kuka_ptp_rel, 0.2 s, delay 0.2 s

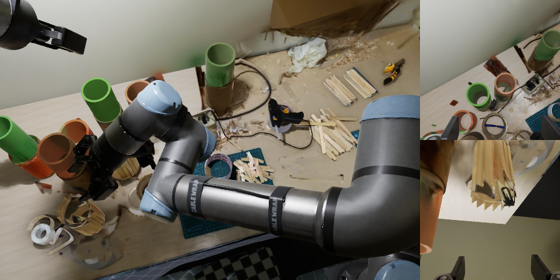R joints -34 -116 -92 -20 125 147, 401 250 268, -18 77 -62, -97 -22 0, 74. L joints -93 -89 -70 -85 79 25, 555 170 547, 43 -22 -88, -51 -86 -3, 87. Camera 94 20 1010, 41 -11 -90, -26 -96 0

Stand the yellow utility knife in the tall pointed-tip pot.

R: PTP_REL {A1 0.03, A2 -0.08, A3 0.05, A4 0.04, A5 -0.03, A6 0.02}
R: GRIP(87.6)
L: GRIP(87.2)
